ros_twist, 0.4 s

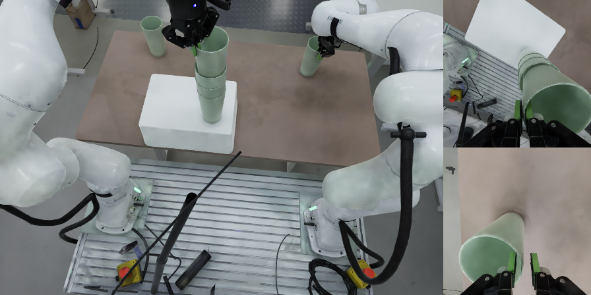R 573 -322 151, 8 1 -100, -99 -15 -8, 19. L 222 104 475, 4 -6 -100, 59 -81 7, 4. Camera -270 2 974, 43 3 -90, 10 -100 2

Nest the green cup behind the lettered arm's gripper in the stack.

right_twist: {linear: {x: -0.001, y: 0.000, z: 0.002}, angular: {x: 0.00, y: 0.00, z: 0.00}}
right_gripper: {position: 0.000}
left_twist: {linear: {x: 0.001, y: 0.001, z: -0.085}, angular: {x: 0.00, y: 0.00, z: 0.00}}
left_gripper: {position: 0.000}
